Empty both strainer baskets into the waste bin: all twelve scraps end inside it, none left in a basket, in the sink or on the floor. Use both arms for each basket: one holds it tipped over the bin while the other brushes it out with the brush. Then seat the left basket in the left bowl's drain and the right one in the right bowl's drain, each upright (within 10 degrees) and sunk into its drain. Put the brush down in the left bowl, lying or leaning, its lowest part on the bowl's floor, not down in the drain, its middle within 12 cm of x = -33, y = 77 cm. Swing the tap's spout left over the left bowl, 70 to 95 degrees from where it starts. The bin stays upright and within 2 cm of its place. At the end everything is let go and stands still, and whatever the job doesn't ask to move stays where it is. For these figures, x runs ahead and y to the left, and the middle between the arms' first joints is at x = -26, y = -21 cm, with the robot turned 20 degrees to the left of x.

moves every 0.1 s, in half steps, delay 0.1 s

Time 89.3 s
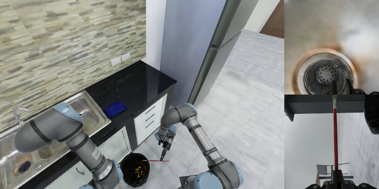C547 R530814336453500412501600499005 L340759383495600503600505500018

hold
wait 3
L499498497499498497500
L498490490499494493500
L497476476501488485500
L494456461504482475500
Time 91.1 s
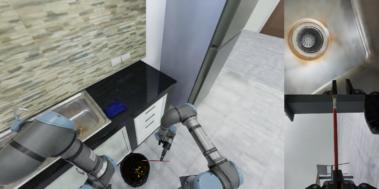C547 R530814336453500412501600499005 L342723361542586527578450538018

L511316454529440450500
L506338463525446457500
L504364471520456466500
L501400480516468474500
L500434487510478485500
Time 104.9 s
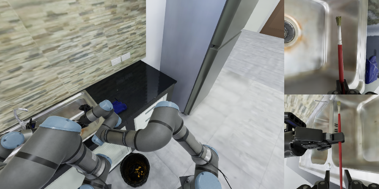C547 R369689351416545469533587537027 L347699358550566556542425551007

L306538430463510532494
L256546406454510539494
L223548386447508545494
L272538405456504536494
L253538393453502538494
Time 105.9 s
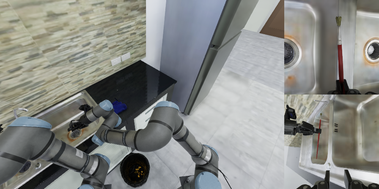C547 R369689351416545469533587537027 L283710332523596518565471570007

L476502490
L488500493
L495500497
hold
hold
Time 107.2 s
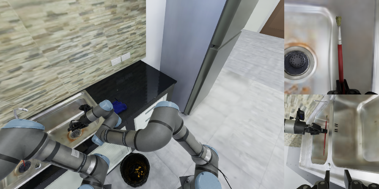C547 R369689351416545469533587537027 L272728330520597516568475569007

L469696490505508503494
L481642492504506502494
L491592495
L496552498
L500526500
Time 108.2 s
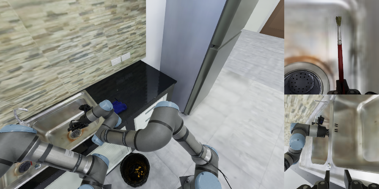C547 R369689351416545469533587537027 L267757328519597518571474565007

L502496501
L502496501
L500496500
L500496500
L498496499
L497496501
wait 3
L498510499
L500520500
L500520500
L501530498
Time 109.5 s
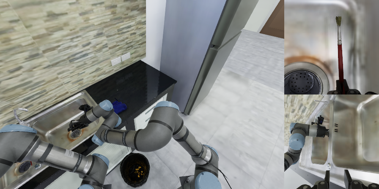C547 R369689351416545469533587537027 L267757328519597518571474565007

L503534499
L503536499
L503532499
L504530500
L504528500
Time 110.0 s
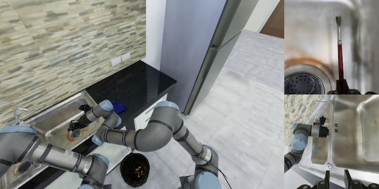C547 R369689351416545469533587537027 L266761328519597518571474565007

L505524498
L505522498
L504518497
L503514499
L503510499500500500514
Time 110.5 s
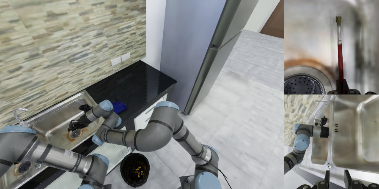C547 R369689351416545469533587537027 L267763328519597518571474565007

L503506499500500500514
L503502499500500500514
L503500499498500499514
L503490499499500497509
L503480499499500497506
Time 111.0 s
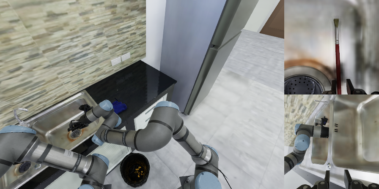C547 R369689351416545469533587537027 L267763328519597518571474565020

L503470499500500500514
L501462498500500500514
L501470498500500500509
L501480498500500500508
L500488500
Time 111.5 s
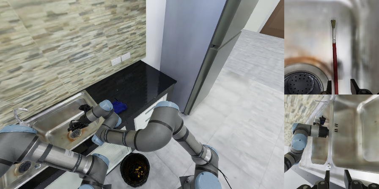C547 R369689351416545469533587537027 L267759328519597517571474565034

L500494500
hold
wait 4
L496490503500498500500
L485456515499490502500
L472404533495480504500
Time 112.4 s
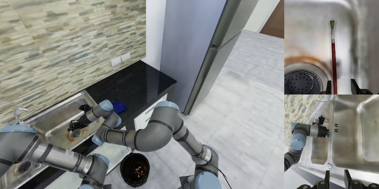C547 R369689351416545469533587537027 L267758328519597517571474566035

L459340553494468508500
L454276571492456511500
L464310560493462510500
L472270571493454512500
L486236578495448513500
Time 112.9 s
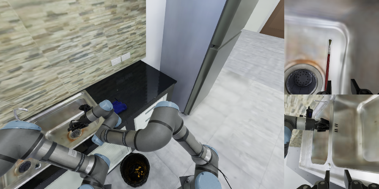C547 R369689351416545469533587537027 L261735336513598517560479577035

L494282563497458510500
L508246570500452513500
L526228570502448513500
L528282555502458510500
L541268555503456511500
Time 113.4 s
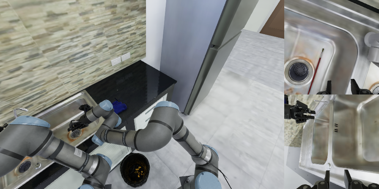C547 R369689351416545469533587537027 L261698346502598517541483590035

L551276549504458509500
L556290543504460509500
L552328534505468507500
L538382522503478506500
L525430513503486504500
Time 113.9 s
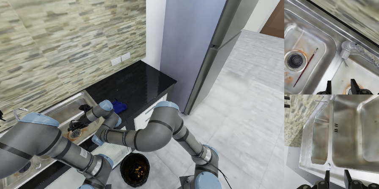C547 R369689351416545469533587537027 L267666353494598519522483596035

L512464507501492503500
L505482503
L502492501
L502496501
hold
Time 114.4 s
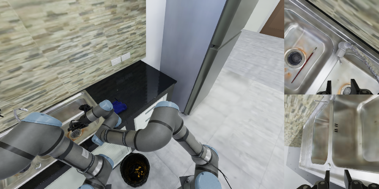C547 R369689351416545469533587537027 L270660355491598519517483597035

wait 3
L507500513496500503500
L532494542487496511500
L560482579478488525500
L590468608473482538500
L604456620476478546500
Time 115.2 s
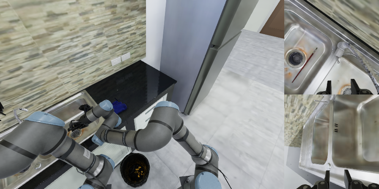C547 R369689351416545469533587537027 L273659359487598514516488598035

L594456606482480543500
L569466575488484532500
L544478546494490520500
L524490524497494510500
L512496511
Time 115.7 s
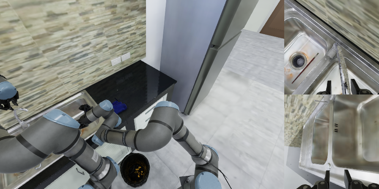C547 R369689351416545469533587537027 L285653373468595503508500600035

L504500505
hold
hold
hold
hold
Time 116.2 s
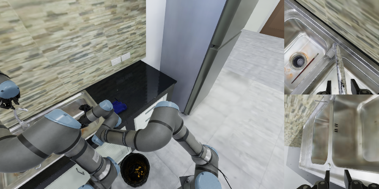C547 R369689351416545469533587537027 L286653374466594502507500600035

hold
L496512500
L492522503500498500500
L488532505
L486540506500494500500
L483546507
L484548505
L482550504
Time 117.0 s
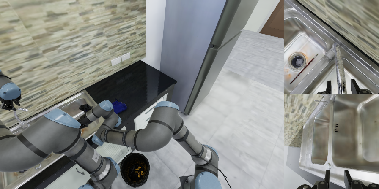C547 R369689351416545469533587537027 L285657374466594502506500600035

L483550502
L485542490500510500500
L485532476500522500500
L490522477500524500500
L491510470500532500500
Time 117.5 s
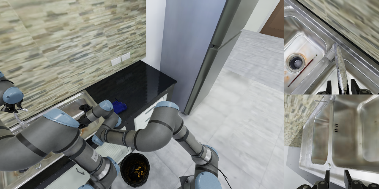C547 R369689351416545469533587537027 L282664374466594503508500600035

L491504466500536500500
L493502469500532500500
L491500466500534500500
L490500463500538500500
L491500470500532500500
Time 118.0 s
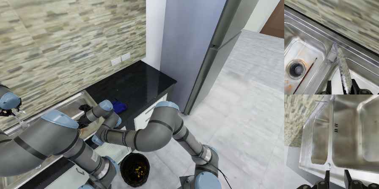C547 R369689351416545469533587537027 L281665369467594508525500597035

L488498467500534500500
L486498466500538500500
L488498471500532500500
L485498469500536500500
L481498467500538500500
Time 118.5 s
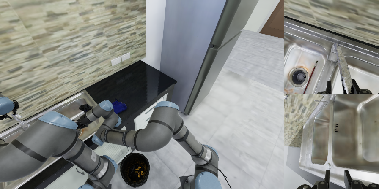C547 R369689351416545469533587537027 L279665364470594514543500590035

L484498474502532501500
L482500470500534500500
L480500469500538500500
L483500473500530500500
L478500473500534500500
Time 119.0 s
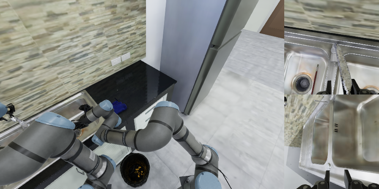C547 R369689351416545469533587537027 L277665360473594520558500581035

L475498471500538500500
L478498477500532500500
L475500475500536500500
L473500474500538500500
L475500478500532500500
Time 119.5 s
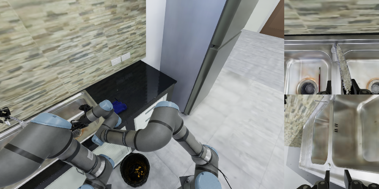C547 R369689351416545469533587537027 L274664356477594524572500569035

L471500478500534500500
L468500479500538500500
L474502482500530500500
L469502481500534500500
L467502481500538500500
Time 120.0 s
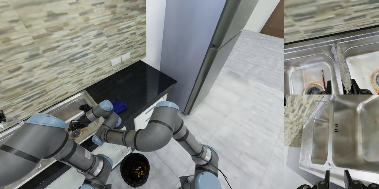C547 R369689351416545469533587537027 L270664353481594528584500555035

L472502485500532500500
L467502485500536500500
L464500486500538500500
L470500489501530498500
L466500487501534498500
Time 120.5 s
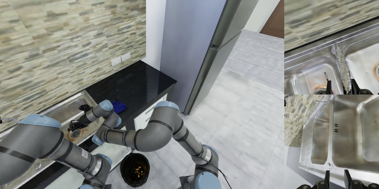C547 R369689351416545469533587537027 L265664351487594531592500539035

L464502488501538498500
L469502490500532500500
L464502490500536500500
L462502491500538500500
L467502494500530500500
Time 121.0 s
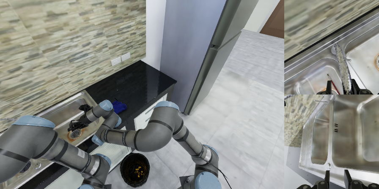C547 R369689351416545469533587537027 L260664349493594533598500521035

L464502495500534500500
L462502496500536500500
L468502497500532500500
L481498497500518500500
L495494497500504500500
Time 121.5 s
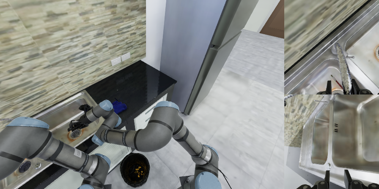C547 R369689351416545469533587537027 L255664348499594534600500504035

L501482494
L503472490
L503474490
L502466488
L501462485
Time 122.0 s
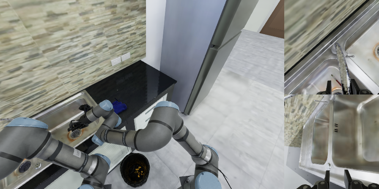C547 R369689351416545469533587537027 L255662348499594534600500503035

L501458485
L500454482
L500462487
L500462487
L500460487
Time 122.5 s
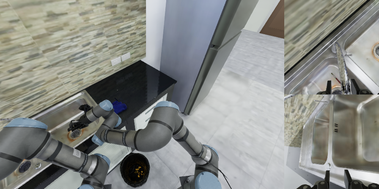C547 R369689351416545469533587537027 L255657345499594534600500503035

L499468488
L500476491
L498486495
L499494497
hold
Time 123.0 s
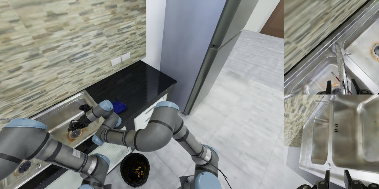C547 R369689351416545469533587537027 L255653344499594534600500503035

hold
hold
hold
hold
hold
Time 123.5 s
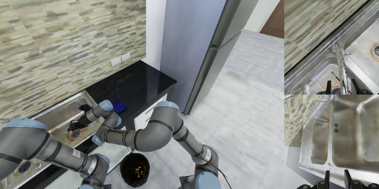C547 R369689351416545469533587537027 L255652344499594534600500503035

hold
hold
hold
hold
hold
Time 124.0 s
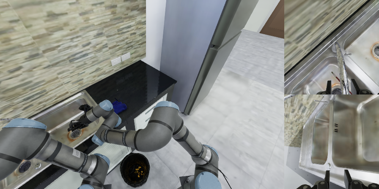C547 R369689351416545469533587537027 L255652344499594534600500503035

hold
hold
hold
hold
hold
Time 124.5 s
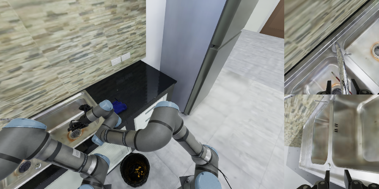C547 R369689351416545469533587537027 L255652344499594534600500503035

done
